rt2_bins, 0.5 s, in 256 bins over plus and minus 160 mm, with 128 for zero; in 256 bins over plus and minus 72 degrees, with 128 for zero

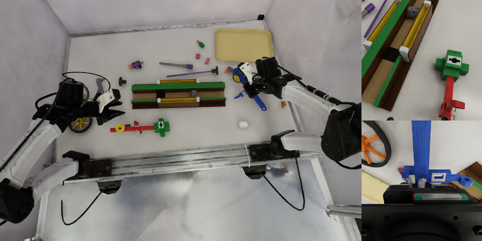R 293 -326 95, 51 11 -86, -48 86 -18, 20. L 195 217 180, 23 -76 -62, -96 -26 -3, 38. Camera -145 5 885, 36 -2 -93, -9 -100 -2

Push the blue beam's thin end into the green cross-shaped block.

0 175 181 171 155 108 119 255 202 73 189 108 102 153 129
